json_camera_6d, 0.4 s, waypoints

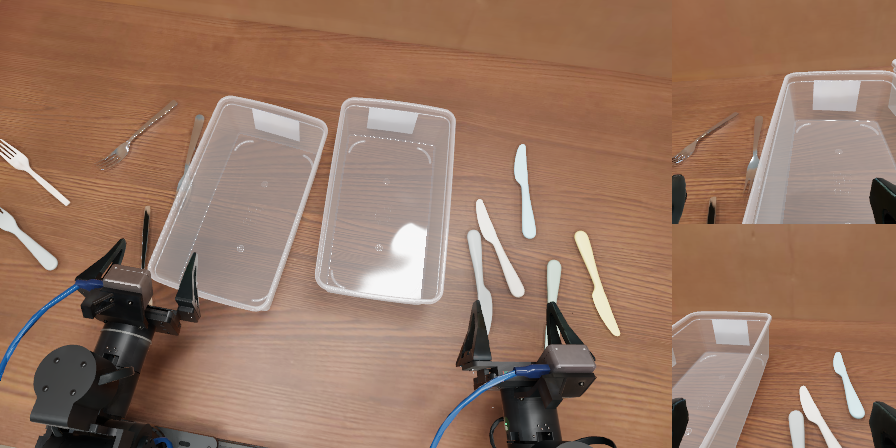R 216 106 571, 0 -92 39, 100 2 5, 90. L -230 41 608, 16 -87 47, 98 20 3, 91. Camera 754, 0 -31 -95
{"right": {"position": [0.216, 0.106, 0.571], "rotation": [0.055, -0.393, -0.918, 0.998, 0.022, 0.050], "gripper": 0.090}, "left": {"position": [-0.230, 0.041, 0.608], "rotation": [0.118, -0.451, -0.884, 0.980, 0.195, 0.031], "gripper": 0.091}}

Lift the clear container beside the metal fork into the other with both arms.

{"right": {"position": [0.091, 0.033, 0.594], "rotation": [0.126, -0.673, -0.729, 0.978, 0.206, -0.021], "gripper": 0.069}, "left": {"position": [-0.227, -0.029, 0.627], "rotation": [0.162, -0.707, -0.688, 0.968, 0.251, -0.030], "gripper": 0.067}}
